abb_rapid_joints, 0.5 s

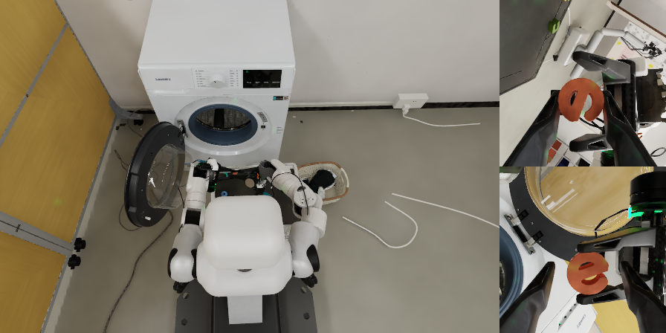R joints -64 -24 87 36 -64 -27 -28, 360 22 608, 21 89 -41, -72 42 55, 41. L joints -40 4 -7 43 -84 36 81, 357 28 608, 14 -91 -39, 50 -27 82, 24. Camera -132 -11 1608, 46 -2 -89, -3 -100 1
T_ROB_R: MoveAbsJ [-63.8,-24.1,86.9,36.4,-64.1,-27.3,-28.1], vmax, fine, tool0;
T_ROB_R: g_MoveTo 41.2;
T_ROB_L: MoveAbsJ [-40.4,3.8,-6.9,43.3,-83.9,35.6,80.7], vmax, fine, tool0;
T_ROB_L: g_MoveTo 23.8;

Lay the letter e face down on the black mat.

T_ROB_R: MoveAbsJ [-63.9,-24.1,86.8,36.4,-64.1,-27.1,-28.1], vmax, fine, tool0;
T_ROB_R: g_MoveTo 18.0;
T_ROB_L: g_MoveTo 18.0;
